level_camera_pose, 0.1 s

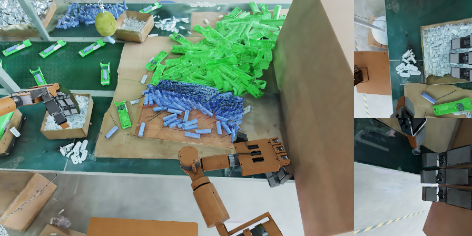R 308 857 353, 4 100 -7, -69 8 72, 27, tips -135 -58 126, -127 -89 124, -104 -116 123, -82 -140 110. L -472 734 485, 26 71 -66, -58 66 48, 114, tips -134 41 141, -208 171 111, -182 201 111, -153 225 99. Camera 884, -2 83 56, 100 3 0
R577714338504600493431508572027t500500500i500500500m500500500r500500500 L382683371526571434442566548114t500500500i500500500m500500500r500500500

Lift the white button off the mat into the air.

R577714338508599492418511556032t500501501i495496502m495495502r495495502 L382684370526570434442566548114
